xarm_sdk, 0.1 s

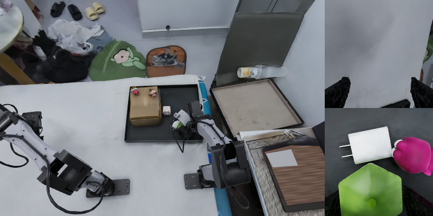R 257 -162 28, 27 24 -93, 67 -75 0, 69. L 238 476 227, 40 18 -90, 91 4 42, 78. Camera -111 -38 959, 48 -2 -88, -8 -100 -2
right.set_servo_cartesian([257.1, -162.2, 27.6, -180.0, -20.9, 41.7])
right.set_gripper_position(628)
left.set_servo_cartesian([237.8, 475.7, 226.8, 155.1, -8.6, 96.3])
left.set_gripper_position(707)

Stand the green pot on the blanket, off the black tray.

right.set_servo_cartesian([266.9, -157.1, 26.2, -180.7, -23.6, 42.0])
right.set_gripper_position(583)
left.set_servo_cartesian([237.7, 475.4, 227.0, 155.1, -8.6, 96.3])
left.set_gripper_position(705)
